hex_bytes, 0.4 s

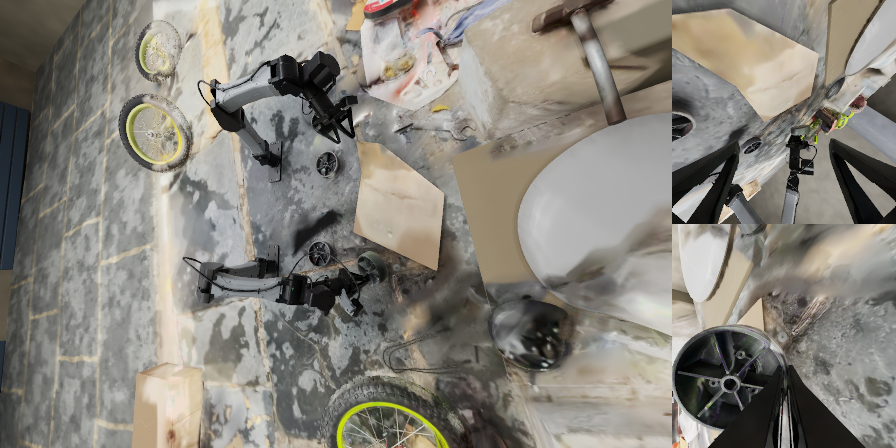R -256 748 -96, 70 70 15, -44 59 -68, 8. L -283 638 361, 33 69 -65, 76 -60 -25, 97. Camera 842, -43 89 12, 90 44 0

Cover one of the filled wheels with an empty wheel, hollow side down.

5D93C8A6FC6962A903FFF6269E19297D14CF526002
